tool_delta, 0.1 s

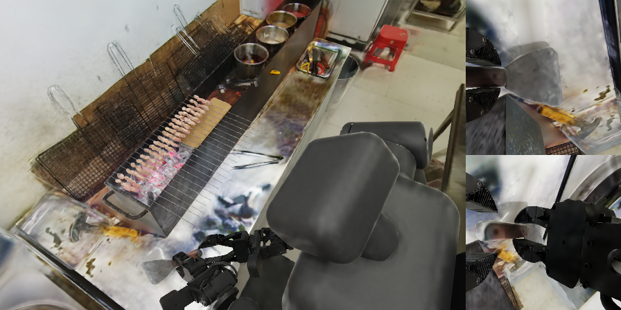R -94 911 236, -95 31 -7, -29 -72 64, 52. L -173 919 207, -57 72 41, -31 -64 70, 28. Camera 1025, 0 82 57, 100 0 0

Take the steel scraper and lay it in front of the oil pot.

R501498525497500492498 L500500500500500500472
